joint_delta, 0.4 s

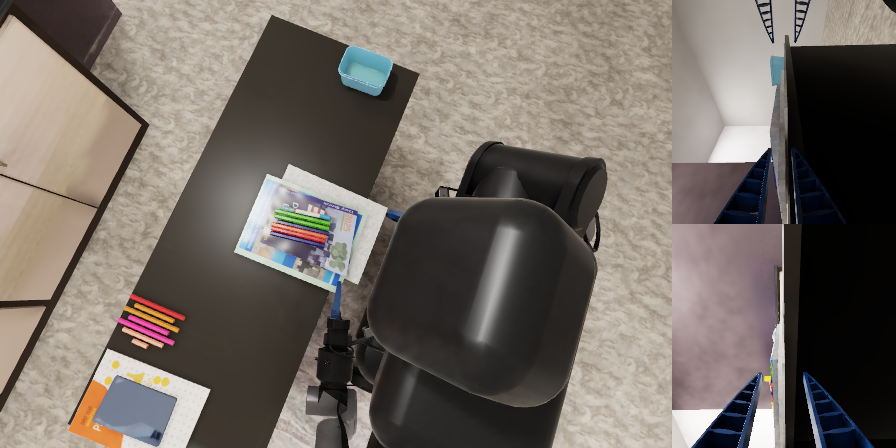R joints 34 -13 19 -53 -9 -81 -1, 115 -227 3, 100 7 -1, -1 0 -100, 40. L joints -16 37 -83 -66 -160 59 0, 177 0 7, 29 -96 0, 0 0 -100, 19. Camera 179 14 984, 7 -16 -98, -93 -37 0

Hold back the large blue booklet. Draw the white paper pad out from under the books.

R474483532460453549474474 L489480484535515528500481
